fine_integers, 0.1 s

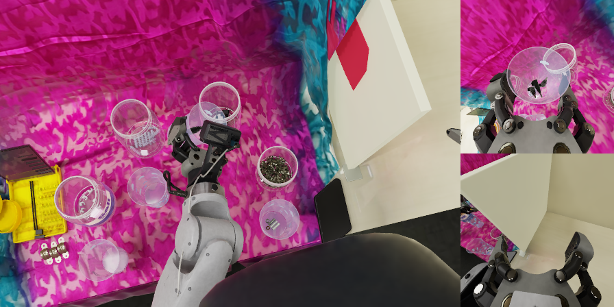R 354 -440 347, 88 39 -28, 40 -92 -2, 121. L 471 37 225, 94 -10 -33, -27 -82 -50, 86. Camera 195 36 1046, 25 -6 -97, -23 -97 0
35377,-44028,34681,-22795,-4599,-17020,12060,47080,3665,22511,-22386,7864,-16348,8634

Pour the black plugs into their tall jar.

35377,-44028,34681,-22795,-4599,-17020,12060,50268,3618,24620,-20575,9358,-15667,7488
